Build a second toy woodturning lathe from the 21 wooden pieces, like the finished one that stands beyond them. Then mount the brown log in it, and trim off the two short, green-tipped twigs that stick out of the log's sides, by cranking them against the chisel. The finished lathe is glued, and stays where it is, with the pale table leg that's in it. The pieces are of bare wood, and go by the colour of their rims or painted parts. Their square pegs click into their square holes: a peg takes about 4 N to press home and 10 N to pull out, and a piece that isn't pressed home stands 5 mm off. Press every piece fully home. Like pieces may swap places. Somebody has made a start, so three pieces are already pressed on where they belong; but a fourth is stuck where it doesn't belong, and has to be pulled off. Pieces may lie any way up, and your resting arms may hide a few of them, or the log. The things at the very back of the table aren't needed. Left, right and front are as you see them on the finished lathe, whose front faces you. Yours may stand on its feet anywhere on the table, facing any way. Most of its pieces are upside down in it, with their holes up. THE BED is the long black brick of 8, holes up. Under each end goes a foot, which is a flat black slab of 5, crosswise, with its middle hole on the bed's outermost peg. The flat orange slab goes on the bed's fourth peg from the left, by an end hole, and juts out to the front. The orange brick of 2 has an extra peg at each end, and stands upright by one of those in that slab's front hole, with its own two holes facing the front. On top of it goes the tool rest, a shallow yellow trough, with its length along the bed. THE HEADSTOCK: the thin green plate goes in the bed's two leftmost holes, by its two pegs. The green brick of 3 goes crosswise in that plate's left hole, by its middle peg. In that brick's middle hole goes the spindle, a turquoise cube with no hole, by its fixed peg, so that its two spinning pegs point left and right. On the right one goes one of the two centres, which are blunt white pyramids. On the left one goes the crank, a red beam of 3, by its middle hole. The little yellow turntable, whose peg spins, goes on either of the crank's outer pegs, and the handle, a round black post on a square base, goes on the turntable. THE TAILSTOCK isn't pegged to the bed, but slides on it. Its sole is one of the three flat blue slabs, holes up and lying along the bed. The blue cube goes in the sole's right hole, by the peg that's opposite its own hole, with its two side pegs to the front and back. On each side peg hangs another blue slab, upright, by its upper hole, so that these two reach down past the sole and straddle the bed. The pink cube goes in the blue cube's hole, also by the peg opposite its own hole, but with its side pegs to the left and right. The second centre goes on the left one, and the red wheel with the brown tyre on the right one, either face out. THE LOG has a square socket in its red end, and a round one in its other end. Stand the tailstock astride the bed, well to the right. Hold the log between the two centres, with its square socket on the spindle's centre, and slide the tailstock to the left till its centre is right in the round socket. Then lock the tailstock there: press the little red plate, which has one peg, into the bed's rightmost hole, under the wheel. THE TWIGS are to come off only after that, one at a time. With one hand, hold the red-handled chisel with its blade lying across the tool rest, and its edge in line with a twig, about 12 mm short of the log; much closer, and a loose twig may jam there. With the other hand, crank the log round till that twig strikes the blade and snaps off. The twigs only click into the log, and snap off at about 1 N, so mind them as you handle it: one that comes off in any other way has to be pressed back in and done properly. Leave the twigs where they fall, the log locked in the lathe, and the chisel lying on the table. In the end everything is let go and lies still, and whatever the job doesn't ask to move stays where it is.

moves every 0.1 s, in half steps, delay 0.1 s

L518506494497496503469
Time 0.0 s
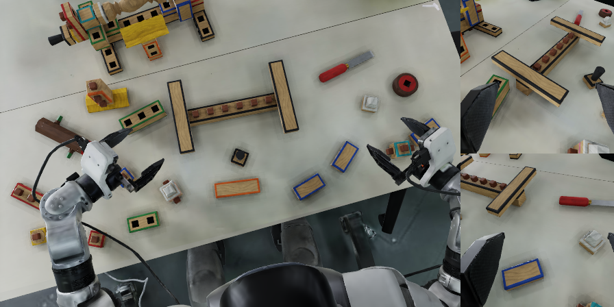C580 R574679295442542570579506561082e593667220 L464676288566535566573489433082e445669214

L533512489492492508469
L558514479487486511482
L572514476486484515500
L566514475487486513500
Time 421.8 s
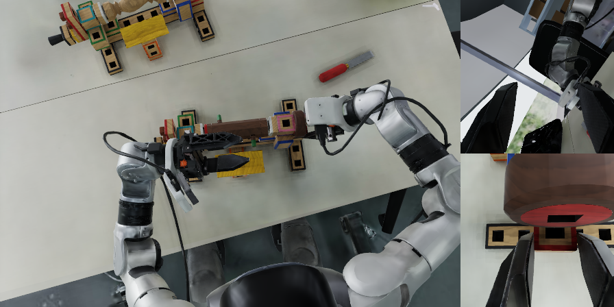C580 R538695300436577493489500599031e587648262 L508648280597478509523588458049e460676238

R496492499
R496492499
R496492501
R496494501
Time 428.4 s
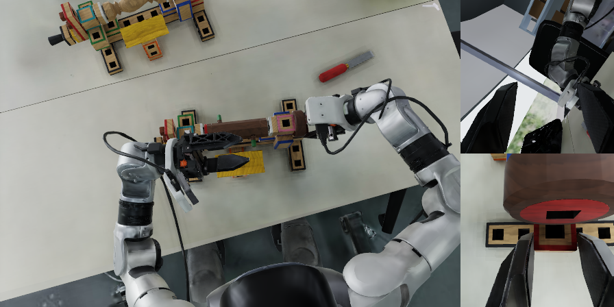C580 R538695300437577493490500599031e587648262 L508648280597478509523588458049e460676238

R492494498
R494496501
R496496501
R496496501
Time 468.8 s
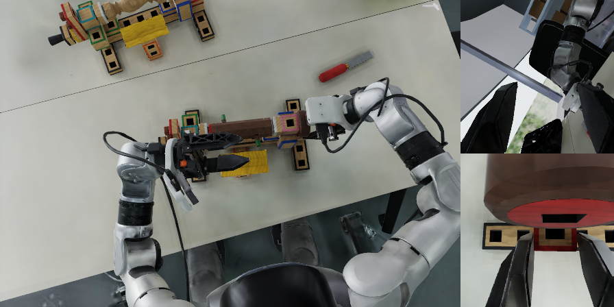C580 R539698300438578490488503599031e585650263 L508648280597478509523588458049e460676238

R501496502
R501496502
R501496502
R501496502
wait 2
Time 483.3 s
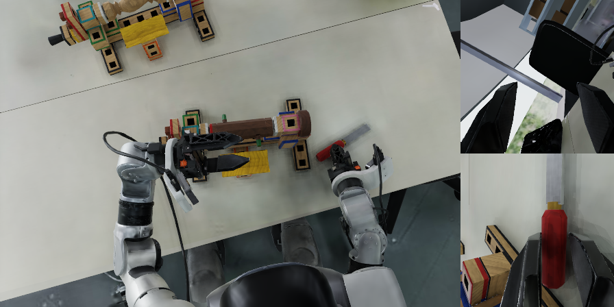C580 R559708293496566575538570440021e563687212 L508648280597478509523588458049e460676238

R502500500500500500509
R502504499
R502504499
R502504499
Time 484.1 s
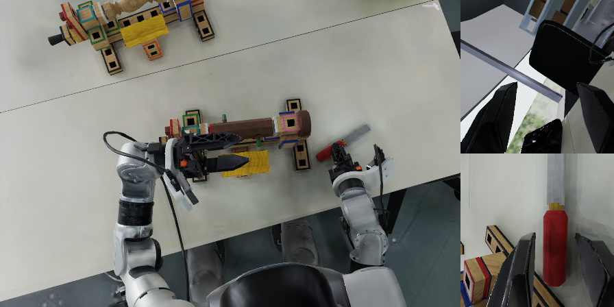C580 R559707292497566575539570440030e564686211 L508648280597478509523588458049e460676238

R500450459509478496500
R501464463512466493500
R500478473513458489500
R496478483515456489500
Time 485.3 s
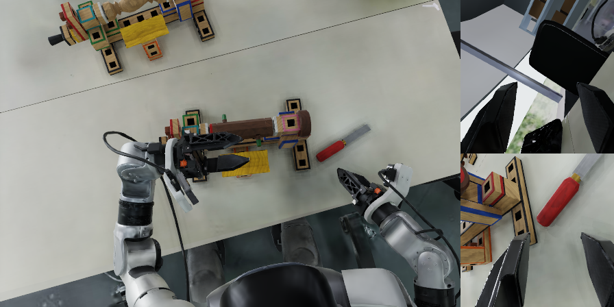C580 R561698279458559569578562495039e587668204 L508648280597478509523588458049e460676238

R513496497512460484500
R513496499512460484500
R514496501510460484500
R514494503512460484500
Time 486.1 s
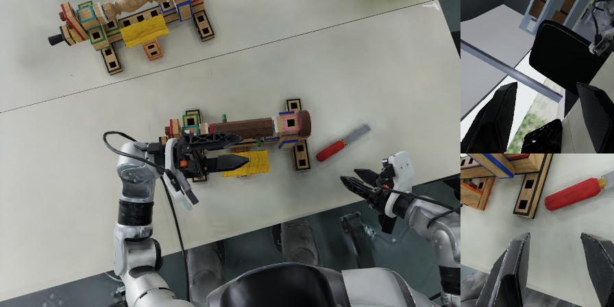C580 R562697278437562548578546543039e595660214 L508648280597478509523588458049e460676238

R510496509514460485500
R510496511514460485500
R512496511514460485500
R512494511512458484500
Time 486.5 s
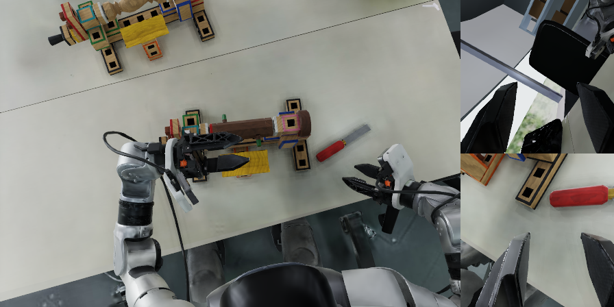C580 R563697278432564537569537562039e598656219 L508648280597478509523588458049e460676238

R512496511512458484500
R511496513512458484500
R511496513514460485500
R511496513512460484500
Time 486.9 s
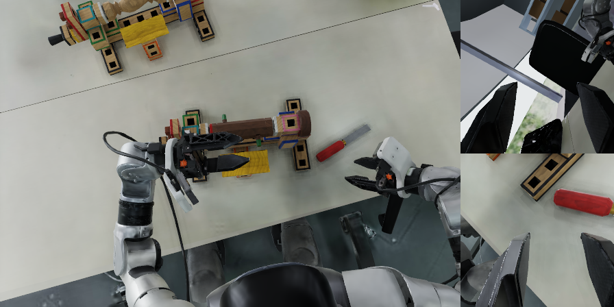C580 R563697280430568521550526582039e599653227 L508648280597478509523588458049e460676238

R509496514512458484500
R510496517512458482500
R511498515512458482500
R513500515512460484500
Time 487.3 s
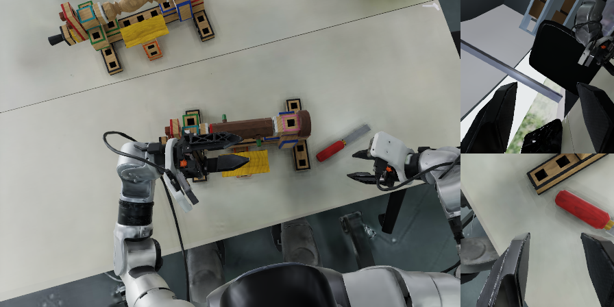C580 R563697282432573507529517594039e599651234 L508648280597478509523588458049e460676238

R512500517512458484500
R513500515511458482500
R515500516511460480500
R514502518511460480500
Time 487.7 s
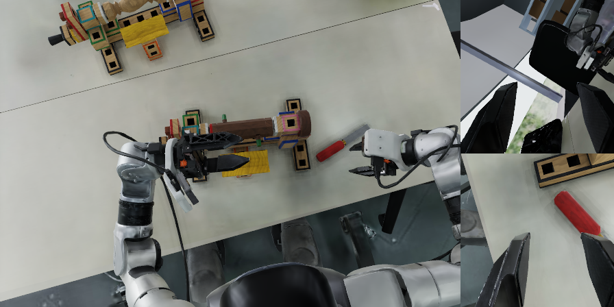C580 R563697285438578496504509600039e598652241 L508648280597478509523588458049e460676238

R513500522511460482500
R513502522511460482500e485492546
R515504522509460481500e483490545
R515504522509460481500
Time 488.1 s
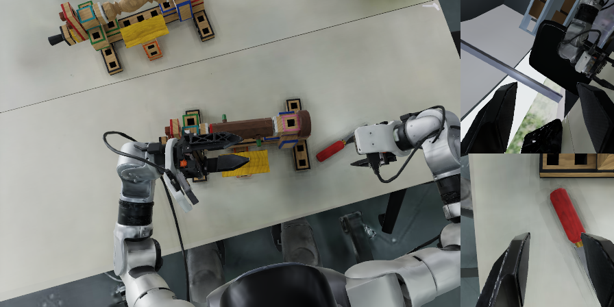C580 R564697289448584486478502598039e594653249 L508648280597478509523588458049e460676238

R512506526509460481500
R514504528511464482500
R515500522508476485500
R512502517505484489500
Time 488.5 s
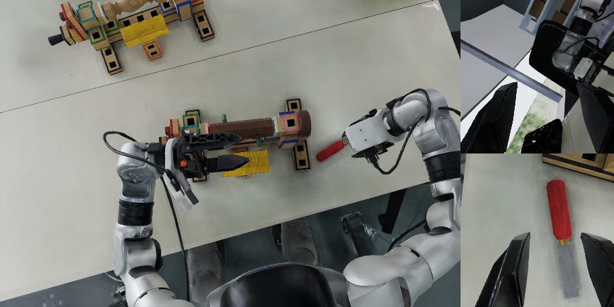C580 R563698292458589480458500591039e591653256 L508648280597478509523588458049e460676238

R506504516504488493500
R506502520505490495500
R506500520505492495500
R505500522505492495500
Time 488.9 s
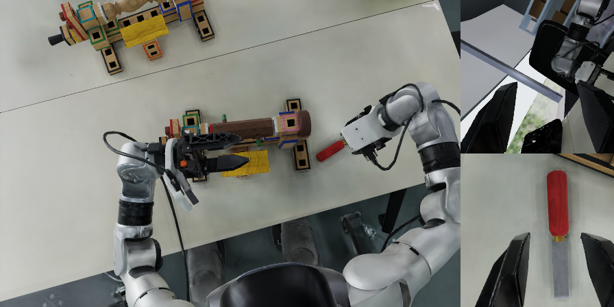C580 R564701294464590478450501586039e588653260 L508648280597478509523588458049e460676238

R505498522505492495500
R506496516505494495500
R508492510
R506490510
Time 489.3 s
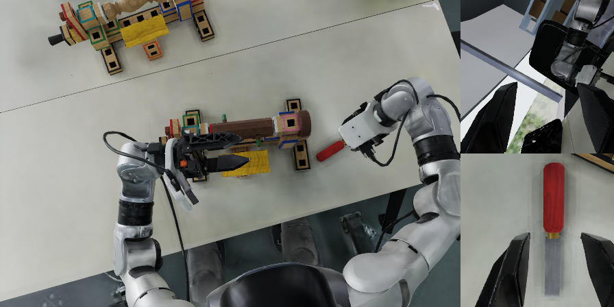C580 R564702295467591476445502584039e586653262 L508648280597478509523588458049e460676238

R504488511
R505486512
R504486511
R504488511
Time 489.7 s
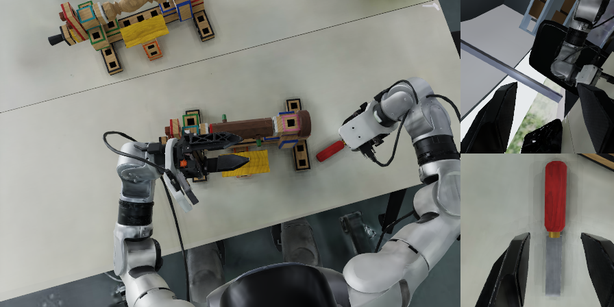C580 R564702296467592477445501584039e586653262 L508648280597478509523588458049e460676238

R502492509
R503496505
hold
hold
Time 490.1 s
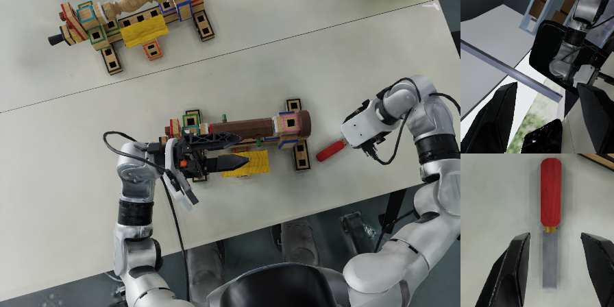C580 R564701297467592479446500584039e586653262 L508648280597478509523588458049e460676238

hold
R497508497
R495516495500502502500
R492522492
R490524491497500503500
R487526493e497496503
R490528491e497492505
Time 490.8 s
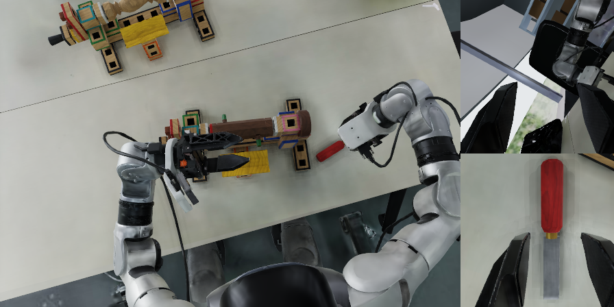C580 R563704296466592479446500584039e586653262 L508648280597478509523588458049e460676238

R494520490
R494518490
R493514494
R489516495
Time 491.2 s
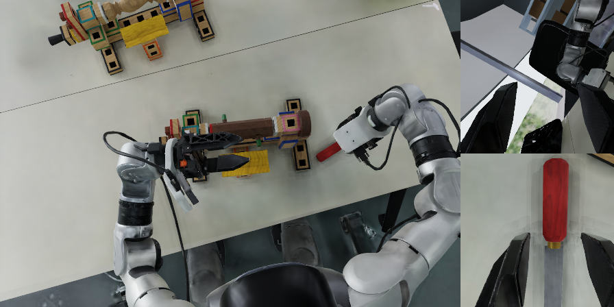C580 R562707295466592478446500584039e586653262 L508648280597478509523588458049e460676238

R491518494
R494520492
R498516493e500494502
R498514493e499492504
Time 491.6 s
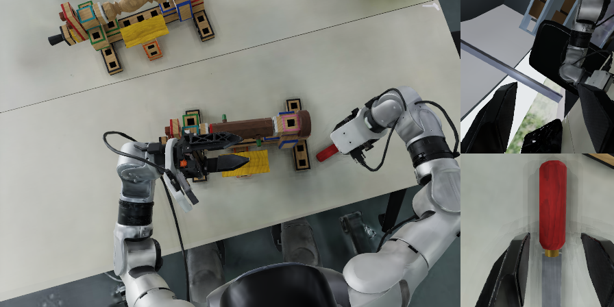C580 R561710295466592479446500584039e585653262 L508648280597478509523588458049e460676238

R496510493498500501461
R498506493498502501461
R499504496498502500477
R499504496498502500482
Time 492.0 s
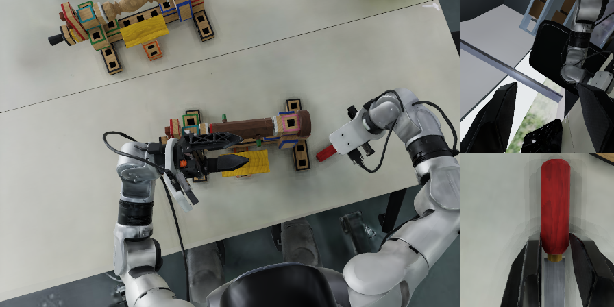C580 R561710294466592479446500584020e585652263 L508648280597478509523588458049e460676238

R499504496498500500482
R499504496498500501482
R499504496
R497502495
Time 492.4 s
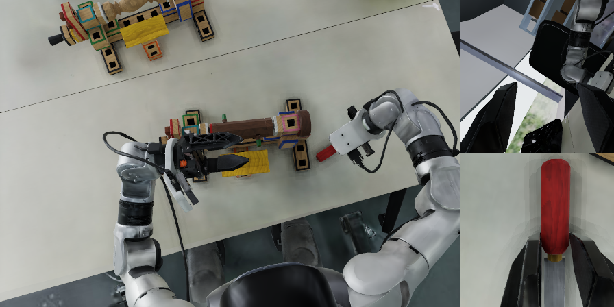C580 R561710294466591478446500584020e585652263 L508648280597478509523588458049e460676238

R497502497
hold
hold
R497502497
R497502497
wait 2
R500492500 L495504505500496502491
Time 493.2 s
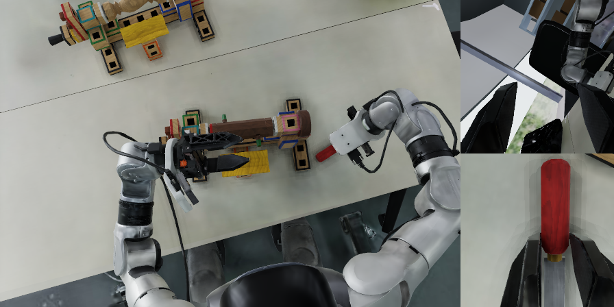C580 R561710294465591478446500584020e585652263 L508648280597478509523588458049e460676237

R501482502 L490508508499492504491
R497458487501498502490 L479514511501486506495
R493434476505496505490 L472518514501482506500
R489440479505494505490 L477512511501486504500
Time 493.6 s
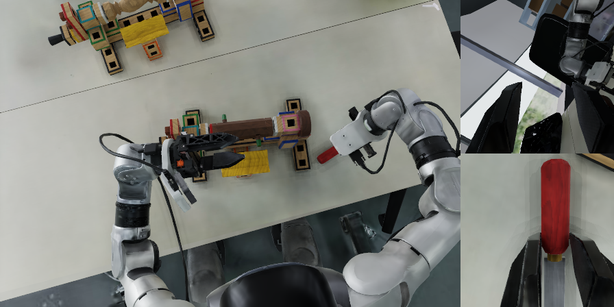C580 R561707292466591477446501584020e587650262 L506650281597480513524588459041e459676237

R469450468502486511490 L479510509501488504500
R462450460503482513490 L477512509501488506500
R460442451503478513490e516452475 L473514510501486506500
R469460468504484511490e508466485 L480510507501490504500
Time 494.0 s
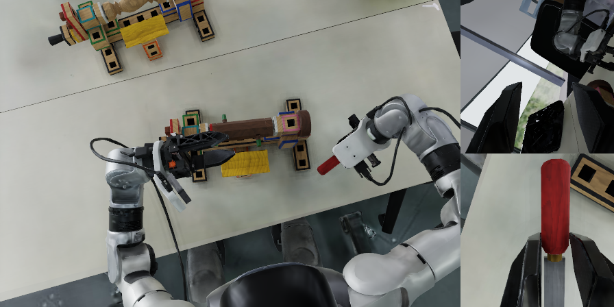C580 R556697285463589474438497578020e591643257 L502652283596484521524589461041e457676234

R465466465502482511490 L480510507501488504500
R459466457500478510490 L476512507501486506500
R453456458502474511490 L473514508500486508500
R448456459504470511490 L472512506502486509500
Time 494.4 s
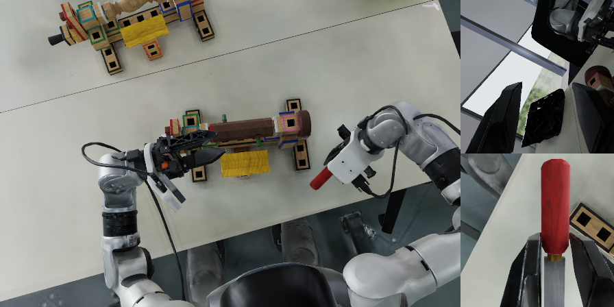C580 R549691277461587468428493569020e592639256 L498654284595487528524590463041e456676232

R444454460506468510490 L468514507500484508500
R450460467504472507490 L470514507501486506500
R448464469505470505490 L470514507500484508500
R442464468505468503490 L463516508500482508500
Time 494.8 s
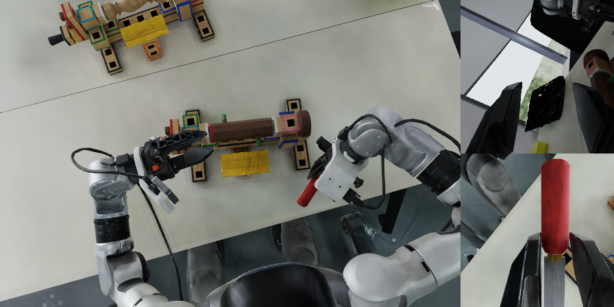C580 R541686271463585463418489557020e591638257 L494656285593490535523591465041e454676230

R453470474505474503490 L470514505500486508500
R452472476504472501490e471488534 L458516504500482510500
R444470476506468499490e456484545 L443526507499474514500
R456480477503474497490 L452522505499478512500
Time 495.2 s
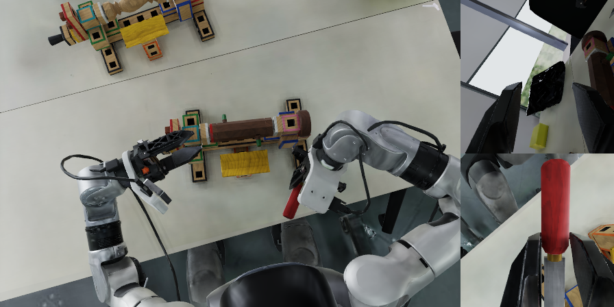C580 R531680267469586459409486539020e586638263 L487659286590495544521592466041e452675227

R460488480501478494490 L445522505499478514500
R452484484506474493490 L434528503498474518500
R453482491507476496490 L436528503498474518500
R453486497508478492490e437474532 L434526501498474518500
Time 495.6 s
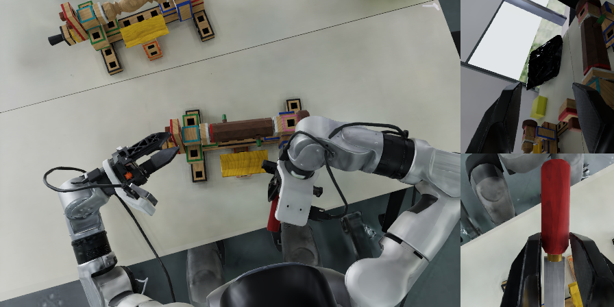C580 R521677261482588455402489518020e575636271 L476664286582505558517593468041e450674223

R448488502509476490490e423466529 L428530501497472520500
R452492501506478491490 L434528499496474518500
R455500508506482491490 L438528500496474518500
R453500515508482492490 L440526500496476518500
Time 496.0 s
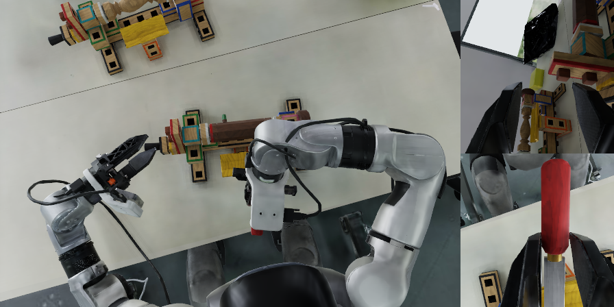C580 R514676260493590456400494504020e563632276 L467668287573513567513594468041e448673220

R450498519512482493490e425474505 L442526501496478518500
R464498522511488496490e447468498 L457520500497484514500
R477506519507494498490 L473520508495488511500
R485514513502496500490 L484518515496490509500
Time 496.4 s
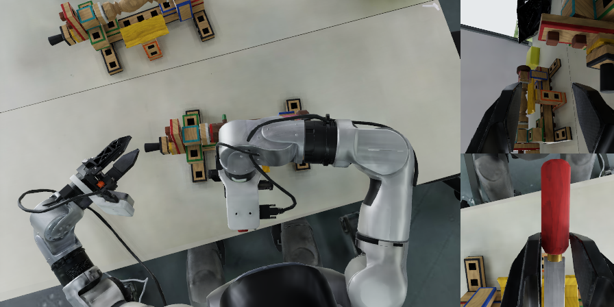C580 R507677262503592460400500493020e552630277 L459672287563521575508594467041e448673218

R487514513 L489516518496490507500
R488512514506498501490e482486496 L492514517497492503500
R488510514506498501490e481480493 L495512513499494504500
R489508512 L495510513499494504500
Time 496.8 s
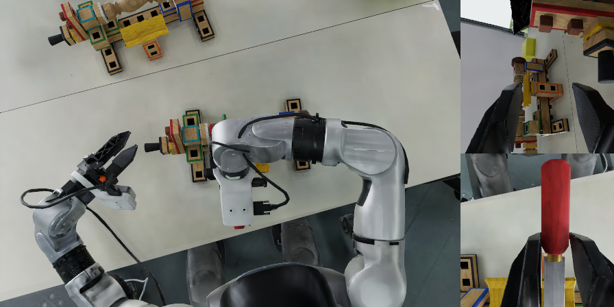C580 R505681263505592461400501490020e549631277 L458675290559524577506594466041e448673220

R489510510502498500490 L495512513497494503500
R487506509 L495510513497494503500
R492502508 L494506507
R496498509e497486497 L495504503
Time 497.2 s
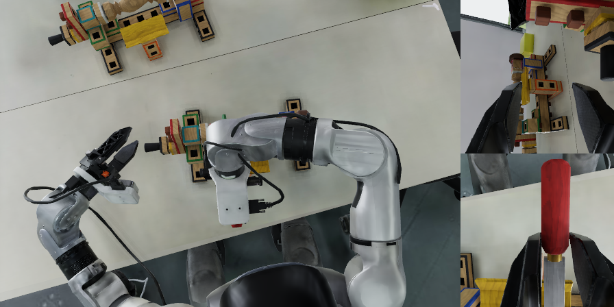C580 R504683264506592460401502489020e546630277 L458677292557526578505594465041e449674221

R496496509e499486496 L496500501
R494494507
R493492504
R493492504
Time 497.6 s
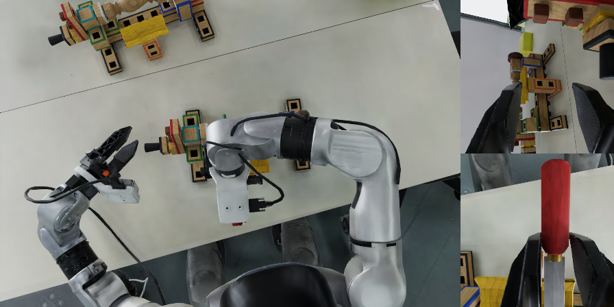C580 R504684265507592461401503489020e545629277 L458677292557527578505594465041e449674221

R495492503
R496494501
R498496501
hold
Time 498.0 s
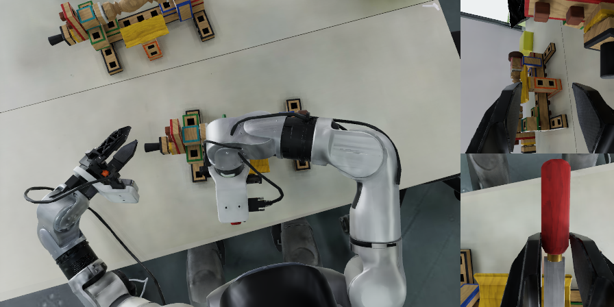C580 R504683265506592462401502489020e545629276 L458677292556526578505594465041e449674221

hold
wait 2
R499504504 L504516493
R498508510500500502490 L506530485502498500500
R499512512498498501490 L507540471
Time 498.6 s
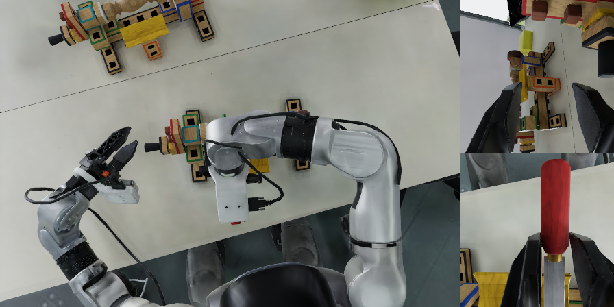C580 R503683266505592462401501490020e545629277 L458679291555526579506593465041e450675220

R501516515498498501490 L505540462
R501514513e490500498 L507538471
R502512511500498500490e488494497 L513536480
R503510505 L516532494
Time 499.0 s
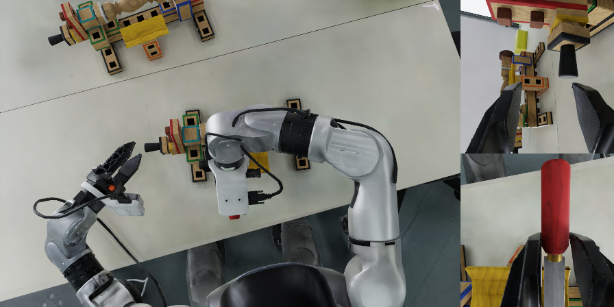C580 R503684268504592461401499488020e545630277 L459686286555525580506594466041e452678216

R504508501 L516528502
R502504500 L518520511
R502504500 L519512515
R502504500 L515508514
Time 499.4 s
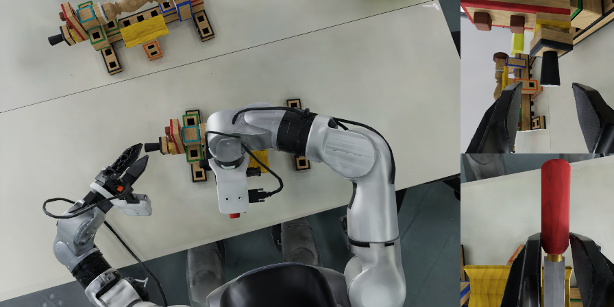C580 R503685268504592460401499488020e544629276 L461690288555526579505594466041e455680217

R502504499e493488496 L511506513
R502504499e491486494 L513506513
L513506513
L510504509
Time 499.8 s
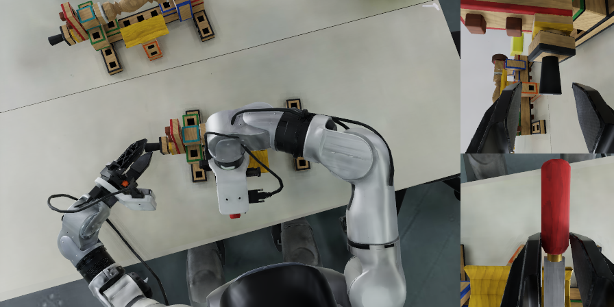C580 R503685268505592460401500488020e543628276 L463691290555526579505594466041e456680219

L511504507
L513506507
L511504507500502500460
L507502504500504500460
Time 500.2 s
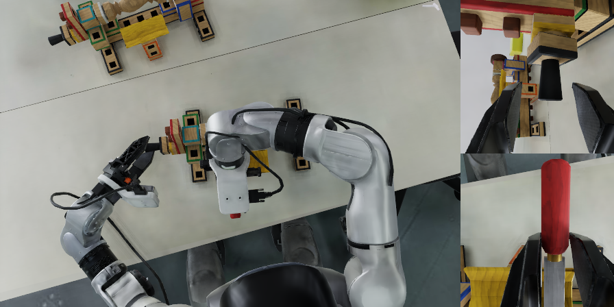C580 R503685268504592460401500489020e543628276 L463691291555526580505594466026e456681220

L506502501500502500474
L506500499500502500483
L506500499500502500483
L506500499500502500483
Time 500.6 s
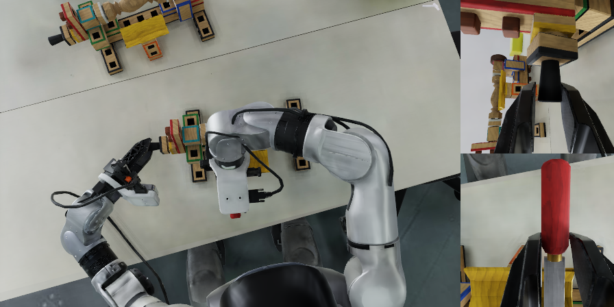C580 R503685268504592460401500488020e543628276 L463691292555526579505594466018e456681221

L506500499
L506500499
L507500498
L504500499
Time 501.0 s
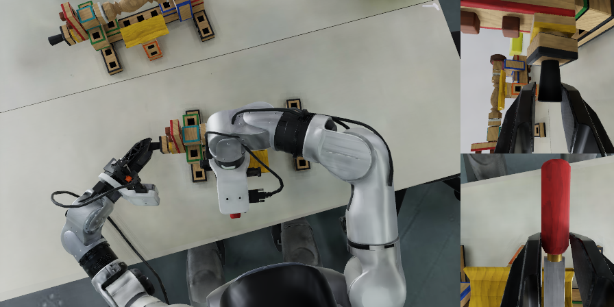C580 R503685268504592460401500488020e543628276 L463691292555526580505594466018e456681221

L504500499
L504500499
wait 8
R500502500
hold
hold
hold
hold
R504504501
R506506501
R506504501
